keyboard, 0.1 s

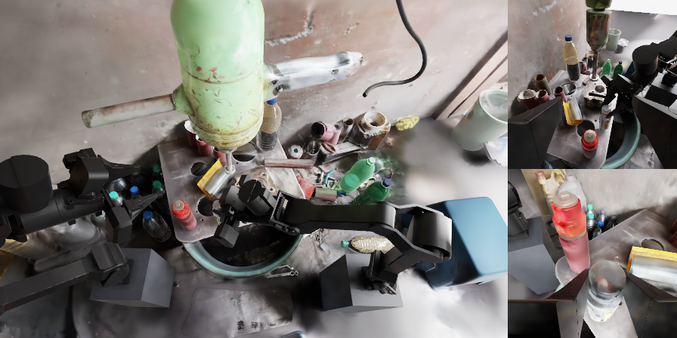R -81 711 284, -79 54 30, 36 0 93, 25. L -207 490 246, 73 43 54, 60 -1 -80, 72. Camera 835, 2 87 50, 100 -2 0

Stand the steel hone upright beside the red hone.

R> f1 x25
